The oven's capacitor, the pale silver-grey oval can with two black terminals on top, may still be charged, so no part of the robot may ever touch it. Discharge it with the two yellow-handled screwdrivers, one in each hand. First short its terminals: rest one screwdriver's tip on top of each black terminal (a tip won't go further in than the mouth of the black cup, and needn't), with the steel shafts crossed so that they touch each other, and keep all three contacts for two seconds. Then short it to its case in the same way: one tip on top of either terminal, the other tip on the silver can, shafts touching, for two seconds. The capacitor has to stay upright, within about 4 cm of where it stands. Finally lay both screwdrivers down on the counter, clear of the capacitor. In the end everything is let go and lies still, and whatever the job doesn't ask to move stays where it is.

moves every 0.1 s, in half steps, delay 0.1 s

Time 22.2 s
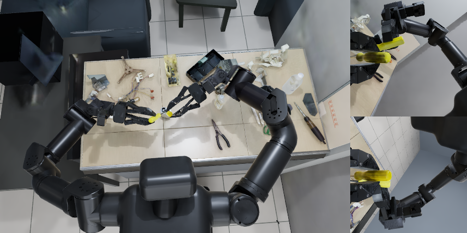C572 R491758335420530448440465572022e585711310 L477766333598509484482562424022e376749276

R502506500 L499510492
R502506500 L499510492
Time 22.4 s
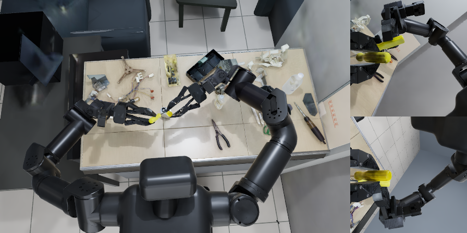C572 R491758335420530448440465572022e585711310 L477766333598509484482562424022e376749276

R502506500 L501510492
R502506500 L501510492
R502506500 L500508494
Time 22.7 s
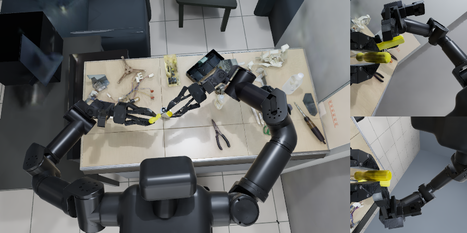C572 R491758335420530448440465572022e585711310 L477766332598509484482562424022e376749276

R502506500 L500508496
R502506500 L500506496
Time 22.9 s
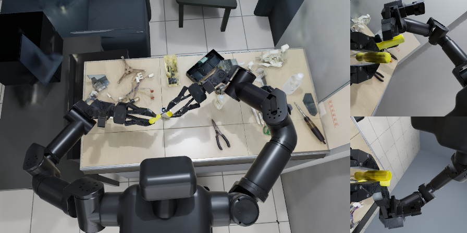C572 R491758335420530448440465572022e585711310 L477766332598510484481562424022e376749276

R502504500 L500504498
R502504500
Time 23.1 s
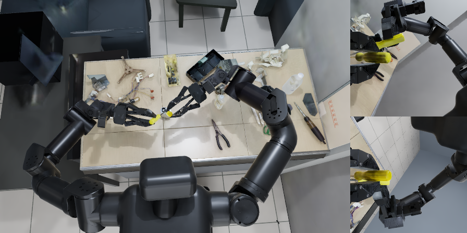C572 R491758335420530448440465572022e585711310 L477767332598510484481562424022e376749276

R502506500
R502506500
R502504500
R502504500
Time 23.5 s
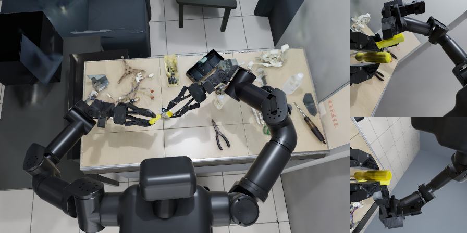C572 R491758335420530448440465572022e585711310 L477767332598510484481562424022e376749276

R502506500
R502506500
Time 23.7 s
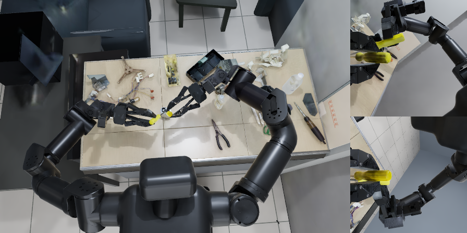C572 R491758335420530448440465572022e585711310 L477767332598510484481562424022e376749276

R502504500
R502504500
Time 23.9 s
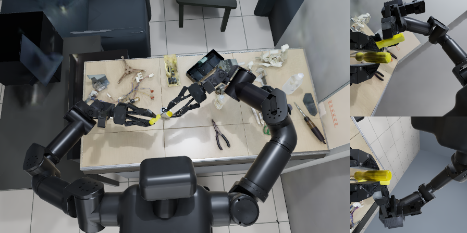C572 R491758335420530448440465572022e585711310 L477767332598510484481562424022e376749276

R502506500
R502504500
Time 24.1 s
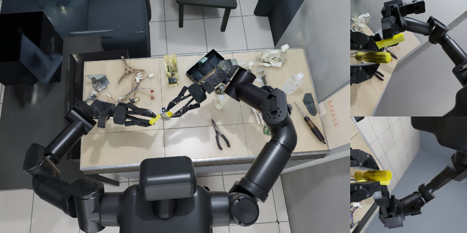C572 R491758335420530448440465572022e585711310 L477767332598510484481562424022e376749276

R502504500
R502506500
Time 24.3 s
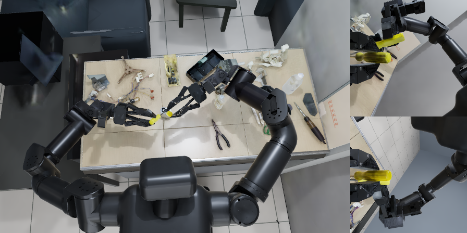C572 R491758335420530448440465572022e585711310 L477767332598510484481562424022e376749276

R502506500
R502504500
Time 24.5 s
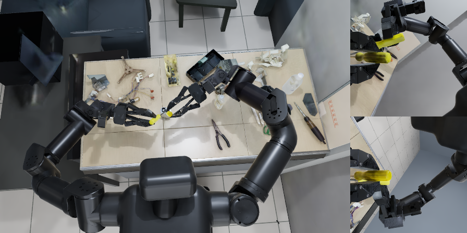C572 R491758335420530448440465572022e585711310 L477767332598510484481562424022e376749276

R502504500
R502504500
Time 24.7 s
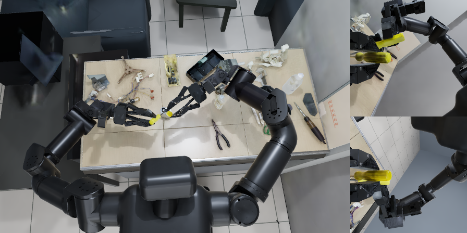C572 R491758335420530448440465572022e585711310 L477767332598510484481562424022e376749276

R502504500
R502506500
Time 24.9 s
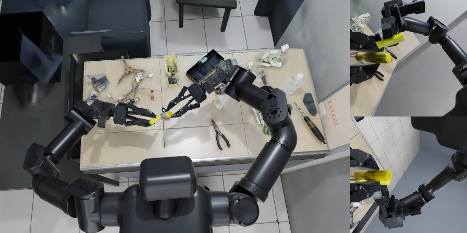C572 R491758335420530448440465572022e585711310 L477767332598510484481562424022e376749276

R502504500
R502504500
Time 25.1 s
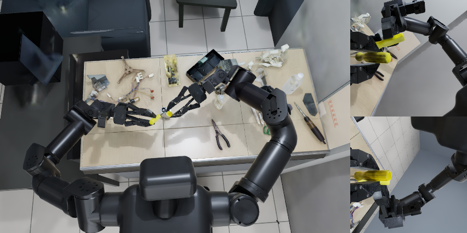C572 R491758335420530448440465572022e585711310 L477767332598510484481562424022e376749276

R502504500
R502506500
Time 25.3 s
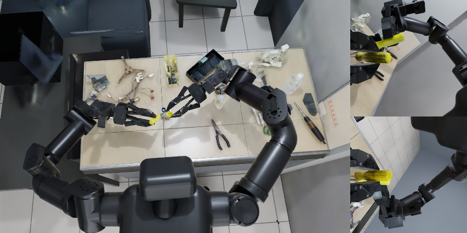C572 R491758335420530448440465572022e585711310 L477767332598510484481562424022e376749276

R502504500
R502504500
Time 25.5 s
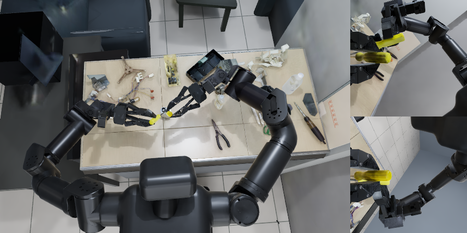C572 R491758335420530448440465572022e585711310 L477767332598510484481562424022e376749276

R502504500
R502504500
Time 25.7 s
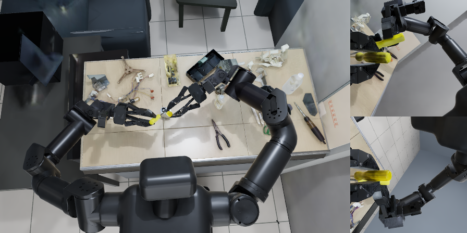C572 R491758335420530448440465572022e585711310 L477767332598510484481562424022e376749276

R502504500
R502506500
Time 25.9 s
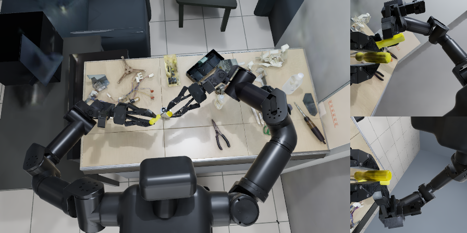C572 R491758335420530448440465572022e585711310 L477767332598510484481562424022e376749276

R504496496 L498492500
R505486492 L496484500
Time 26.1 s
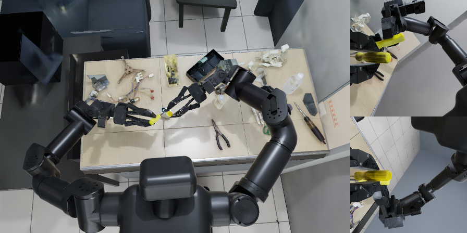C572 R491758335420530448440466573022e586711310 L477767332598510484481561423022e376749276

R507470485 L490470503
R507454483 L486458505
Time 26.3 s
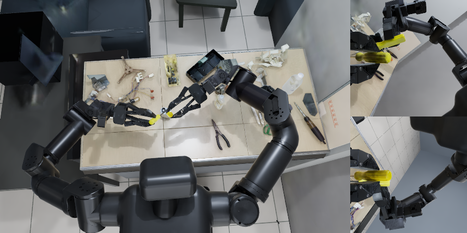C572 R492756334420531448440467573022e587709309 L476766332598511483480560423022e375748276

R505456486508500497490 L488452503506500503490
R505468488511498493490 L490454501511502507490
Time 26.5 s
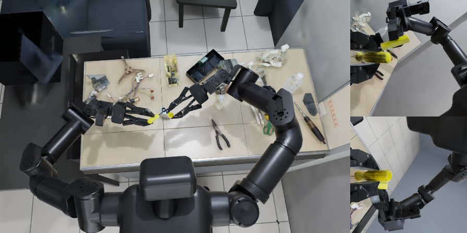C572 R492753332421533449440467572022e589705307 L475763332598513483479560423022e374745275

R509474485519494488490 L486460497519504516490
R513480483525494482490 L483466493524506526490
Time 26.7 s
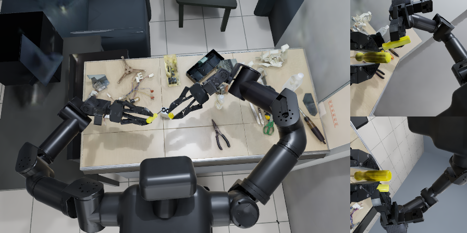C572 R493752330423540449436465569022e591701306 L473761331596521482473562426022e372742275

R519492482530492477490 L481482490529508532490
R523508482534490475490 L483500485533510535490
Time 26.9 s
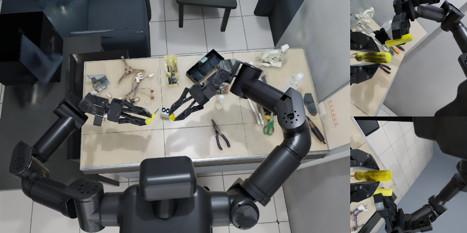C572 R496752329429552452431464564022e592695304 L471761330592534482463564432022e370737274

R523530484532490473490 L484522481531510536490
R525544486532490473490 L486532481531510536490
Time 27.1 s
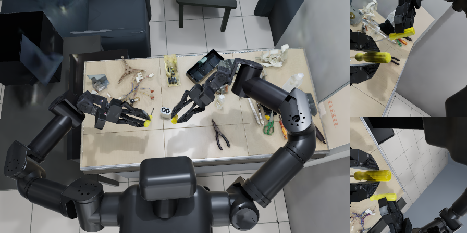C572 R498756328437564457426465557022e593690302 L469766328585549483451564441022e368734273

R527560488532490473490e509476483 L488550477531512536490
R527570488532490473490e509482485 L492556475531512536490e493496489
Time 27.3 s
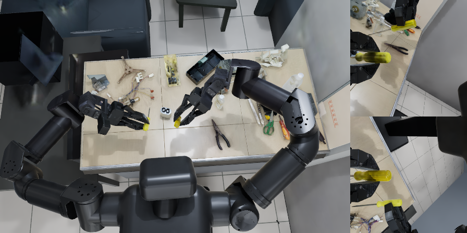C572 R502764327446576464420467550022e593688300 L467773326576563486440562449022e367732272

R523576488530490475490 L494562474529510534490
R523578486530490473490 L496564472527512534490
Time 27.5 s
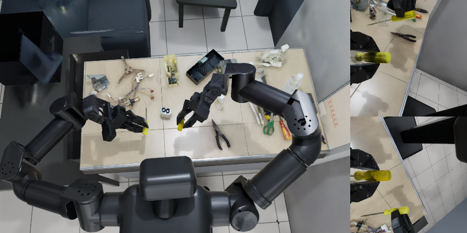C572 R505772327455585472415469544022e593686299 L465780325566575492430557458022e366732271

R523584486528490472490 L496564474527512536490
R519584484528488472490 L500564474527512536490
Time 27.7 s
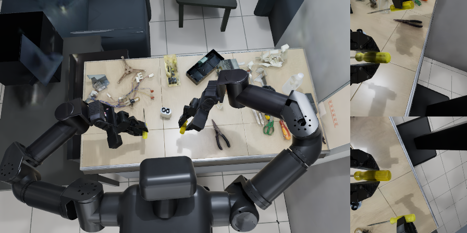C572 R508782327465592481411474538022e592684299 L463789323553584498420549465022e366732271

R517586485528488472490 L502562474525514534490
R515586483528488472490 L506560473525514534490
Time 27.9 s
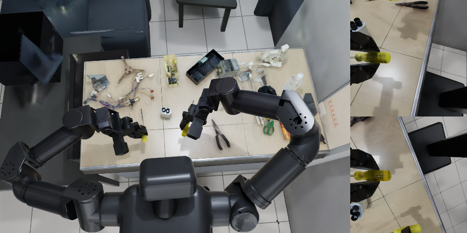C572 R510791327476597491408480532022e588682301 L461796322540591505413540472022e367734271

R511584483526490472490 L508560477525514534490
R508584481524490472490 L512558475525514534490
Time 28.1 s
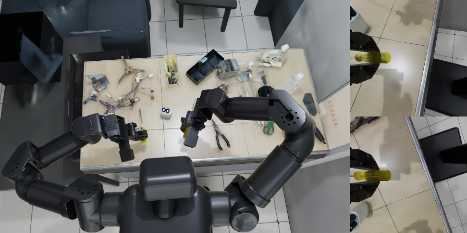C572 R511800327486599501405486528022e582681305 L460803321526596513407529479022e369738273

R506572481518492476490e437522541 L514550481520512528490
R504560480514492481490e445530537 L518542478516512523490
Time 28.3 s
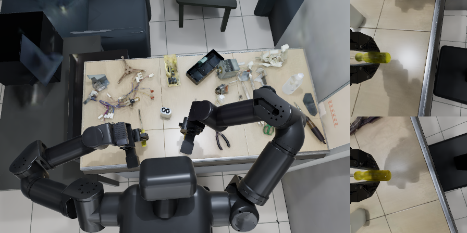C572 R513807327495599510403493525022e576683309 L460809320515597520403518484022e372742274

R499546484511494485490 L513532487514510519490
R499536484507494487490 L515524487511510513490
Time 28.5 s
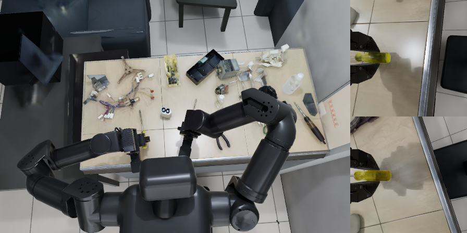C572 R513812326501599515403497523022e571685312 L460813319507596526401510487022e374746276

R499526490505496492490 L513516493509506509490
R501520488503498494490 L513510491504506506490
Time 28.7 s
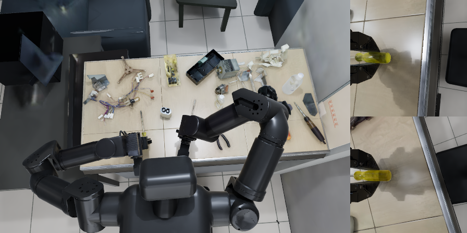C572 R512815326503598518402500522022e567687313 L460816319502596529401506489022e376749276

R501512490 L512504495502504502490
R501508490500498496490e504520506 L508502499502504502490
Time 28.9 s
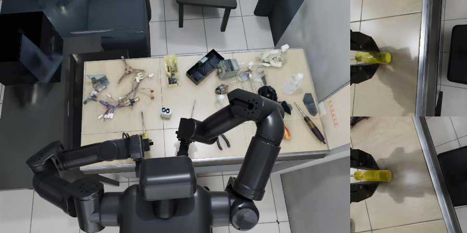C572 R512817325505598519402501521022e566688314 L460816318501595530401504490022e377750277

R501504494e510520503 L506500500
R497504492 L506500500
